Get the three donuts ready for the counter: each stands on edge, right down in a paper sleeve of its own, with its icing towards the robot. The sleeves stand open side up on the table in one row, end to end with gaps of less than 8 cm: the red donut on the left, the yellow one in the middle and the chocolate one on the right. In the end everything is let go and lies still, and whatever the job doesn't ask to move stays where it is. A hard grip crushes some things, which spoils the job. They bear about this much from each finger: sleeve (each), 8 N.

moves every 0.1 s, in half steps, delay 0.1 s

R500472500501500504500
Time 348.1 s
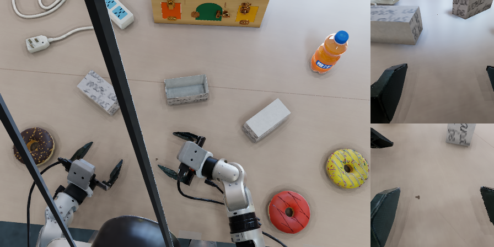C573 R491721298415531542543495590083e537703233 L455720297546528584587506451082e429700213

R501446498500500506500
R511422487501498520500
R521418478500498531500
R520438481501500529500
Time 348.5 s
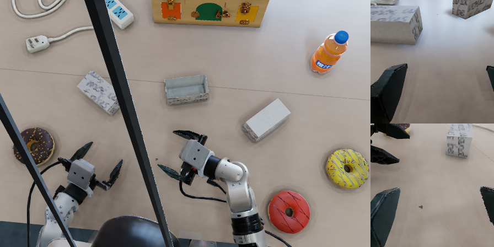C573 R492712296413526541542499591083e538703233 L455720297546528584587506451082e429700213

R521442476501500531500 L502472500
R526438471501498537500 L502444500500502500500
R530440470501498537500 L517426502498506500500
R527446475502498534500 L532424504496508501500
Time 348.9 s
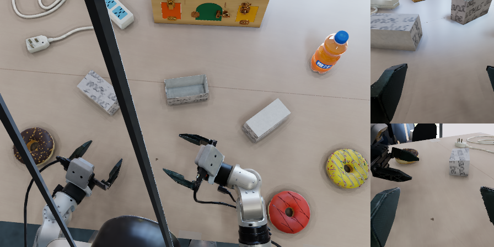C573 R496701291409505541541509591083e539704228 L456713297547529583586506449082e427699214

R523456478501498529500 L538434503496508501500
R528446470501498529500 L558436502494510501500
R533436461501498531500 L579436503492512502500
R533438461501498529500 L594452497487516499500
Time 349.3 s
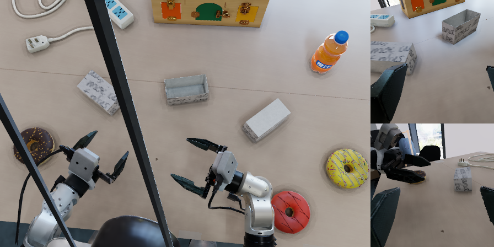C573 R501693286409488540538516591083e540704223 L465700299551531580581511443082e418694227

R529444466502498524500 L589464494485512491500
R525452469501498520500 L578470497485506491500
R524458471500498518500 L578484497487510497491e533500607
R522462474500498518500 L577500493486512503491
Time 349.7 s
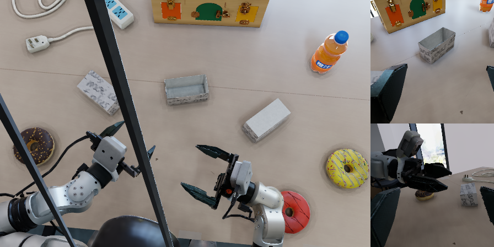C573 R505685281411477540536520591083e541704220 L480692300558531575578506438080e411683250

R521464476500498516500 L574508500487512505495
R519468477500498515500 L570516509488508509500
R517470479499498513500 L569520514490506509500
R516474482499500513500 L570518516494504508500
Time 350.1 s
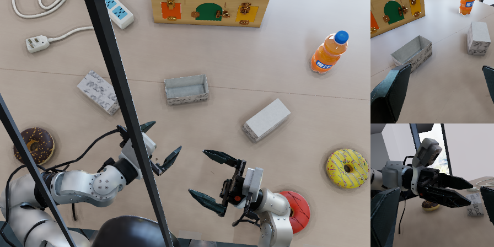C573 R508679277414468539533523592083e541704217 L495690299565534568572502430074e422687266

R515476484499500513500 L569518520496504507500
R513480486499500511500 L570518524498504507500
R511482487499500511500 L569518528500502506500
R510484489498500509500 L569518530501502506500
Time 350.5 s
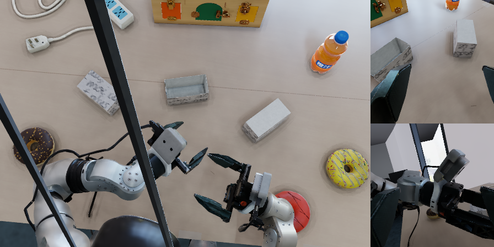C573 R510675275416462538531525592083e541703215 L510694300568539562567500426074e436690274

R510486489500500506500 L571520530503502503500
R508488492500500506500 L569520530503502503500
R507492494 L570520532502502501500
R505494495 L570520532502504501500
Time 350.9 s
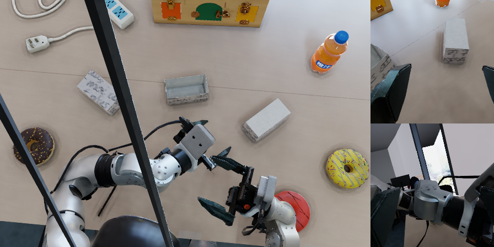C573 R512672273418458538530526592083e541703214 L525700303570543557564500423074e449691276

R505496495497500503500 L565520531502504500500
R503498497 L542508527
R503498497 L533504527
R503500497499500502500 L534500522506500499500
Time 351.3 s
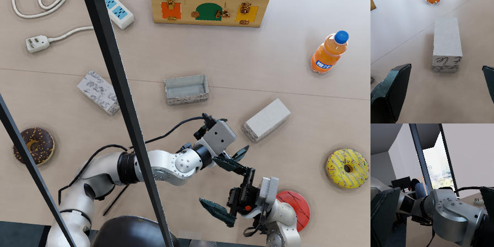C573 R512671273418457538529527592083e541703214 L533706305571545555561499421074e457691276

R503500497 L536498522506502499500
R503500497 L528496522
R503498497 L523492519505500497500
L521488517
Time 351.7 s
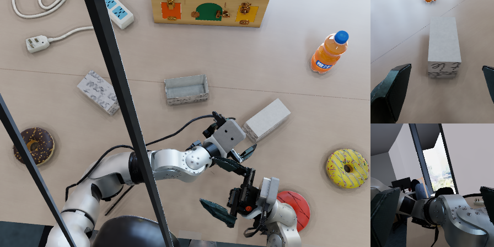C573 R513671272419456539529527592083e541703214 L539709306572545553560499420074e461690276

L519486518505500497500
L518486516
R501500498 L518488514
L518486514505500497500
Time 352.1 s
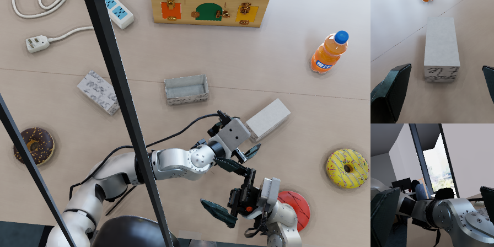C573 R513670272419456538529527592083e541703214 L541710307572546552559499419074e463690276

L514482513505500497500
L508480515505500497500
L507478511505500497500
L507478511505500497500
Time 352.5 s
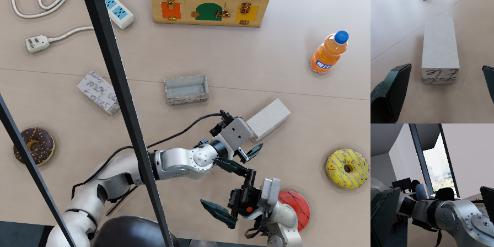C573 R513670272419456539529528592083e542703213 L542711307572546552559499419074e464690276

L505478511508500498500
L505476511507500496500
L504482507
L501490506
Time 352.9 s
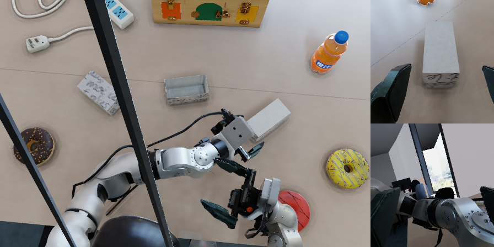C573 R513670272419456539529528592083e542703213 L543709308573544552558500419074e465689276

L501492504
L501494504
hold
hold
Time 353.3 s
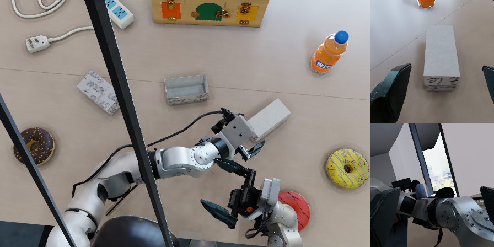C573 R513670272419456539529528592083e542703213 L543708308573543553559500419074e465689276

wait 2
L511522512502498500500
L524544523503496497500
L525560525
L516566523
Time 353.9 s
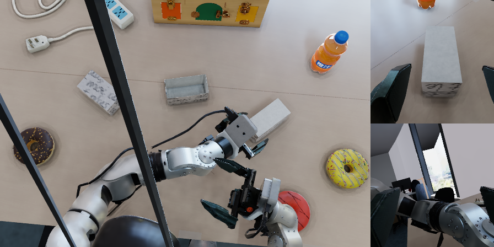C573 R513670272419456539529528592083e542703213 L547713311573541554560499420074e469689274

L508556516
L505548511
L501530506
L500516500
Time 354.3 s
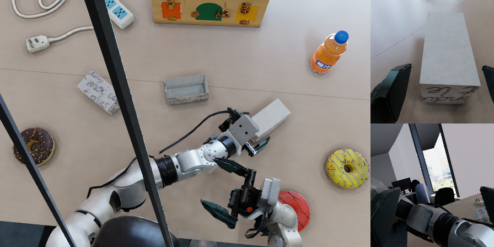C573 R513670272419456539529528592083e542703213 L548721314573541555561499420074e473690271

L500506498503502503475
L502504493502504501475
L502504493502504501487
L503502495
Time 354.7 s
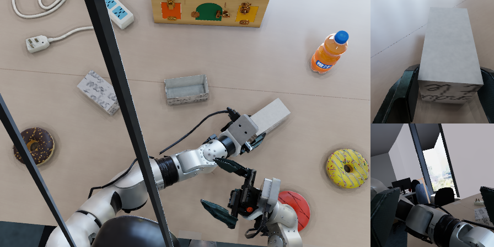C573 R513670272419456539529528592083e542703213 L548721314573541555561500420052e474690271

L501504496
L500504498
R498502500499498502492 L500480498500500500506
R496502501497498503492 L500458498500500498500
